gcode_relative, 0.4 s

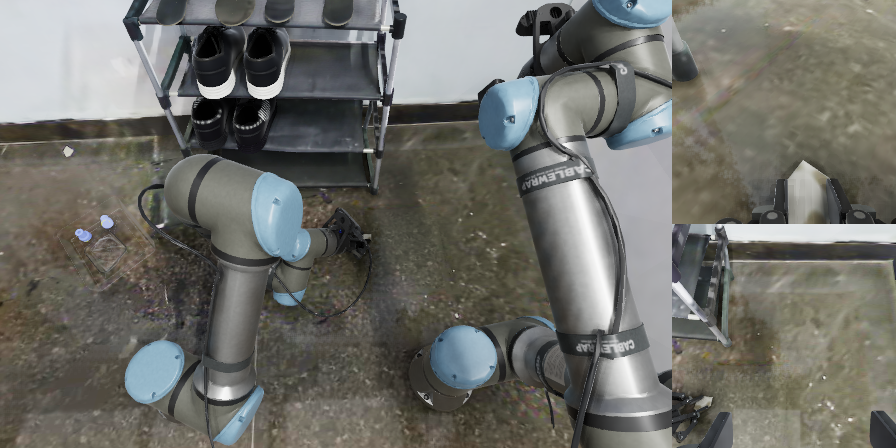R 381 -395 506, 47 1 -88, 3 -100 1, 88. L 399 -149 15, 42 -64 -64, -83 -55 0, 28. Camera -183 -45 993, 55 -2 -84, -4 -100 0

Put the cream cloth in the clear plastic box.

T2 G91 G1 X0.8 Y0.2 Z0.7 A0.1 B-0.5 C0.1 S0.0
